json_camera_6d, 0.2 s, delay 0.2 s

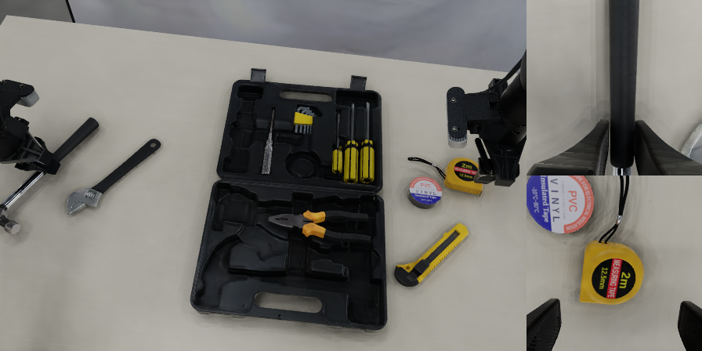R 336 -35 772, 1 41 91, 13 -91 40, 79. L -357 -21 827, 37 39 84, 84 25 -48, 17. Camera 715, 0 -53 -85
{"right": {"position": [0.336, -0.035, 0.772], "rotation": [-0.991, -0.115, 0.066, 0.132, -0.906, 0.402], "gripper": 0.079}, "left": {"position": [-0.357, -0.021, 0.827], "rotation": [0.401, -0.886, 0.234, 0.839, 0.253, -0.481], "gripper": 0.017}}

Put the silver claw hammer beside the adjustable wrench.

{"right": {"position": [0.336, -0.031, 0.784], "rotation": [-0.976, -0.195, 0.096, 0.217, -0.885, 0.413], "gripper": 0.080}, "left": {"position": [-0.357, -0.021, 0.827], "rotation": [0.401, -0.886, 0.234, 0.839, 0.253, -0.481], "gripper": 0.038}}
